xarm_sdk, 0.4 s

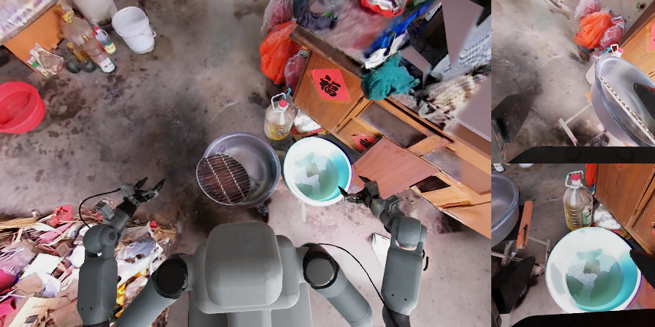R 295 -449 531, 75 30 -59, 37 -93 -1, 101. L 352 347 566, 79 -46 -40, -26 -85 46, 101. Camera 58 -11 1569, 31 -1 -95, -6 -100 -1
right.set_servo_cartesian([295.3, -449.1, 530.6, -179.1, -54.0, 20.9])
right.set_gripper_position(850)
left.set_servo_cartesian([352.2, 346.6, 565.5, 130.9, -52.2, 25.6])
left.set_gripper_position(850)

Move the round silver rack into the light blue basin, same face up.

left.set_servo_cartesian([345.6, 283.8, 541.7, 121.9, -34.0, 35.0])
